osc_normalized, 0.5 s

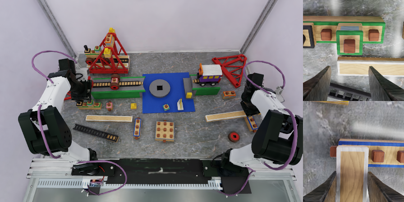R 259 -462 71, 8 -60 -79, -99 -15 1, 31. L 320 371 108, 35 0 -94, -2 -100 -1, 39. Camera -110 4 850, 49 3 -87, 1 -100 -3

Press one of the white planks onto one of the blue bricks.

[-0.004, -0.004, -0.054, -0.001, -0.001, -0.022, 0.60, 0.000, 0.000, 0.000, 0.000, 0.000, 0.000, 0.10]
